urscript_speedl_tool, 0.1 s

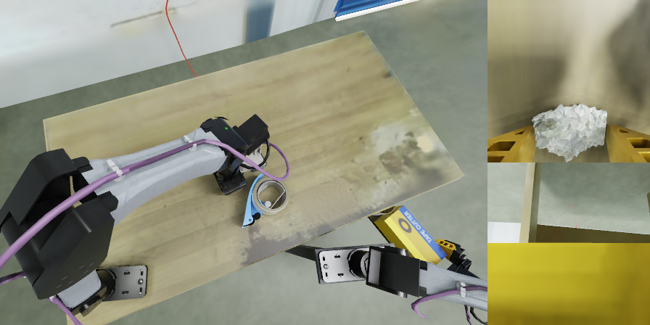R 554 689 -50, -42 64 64, -83 0 -55, 83. L -21 597 151, 1 100 0, 45 0 -89, 45. Camera 610, 3 95 31, 100 -3 0

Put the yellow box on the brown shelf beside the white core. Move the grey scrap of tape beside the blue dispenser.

speedl(in_tool([0.000, 0.000, 0.000, 0.00, 0.00, 0.00]), a=5) # right
rq_move(125) # right
speedl(in_tool([0.000, 0.000, 0.000, 0.00, 0.00, 0.00]), a=5) # left
rq_move(236) # left
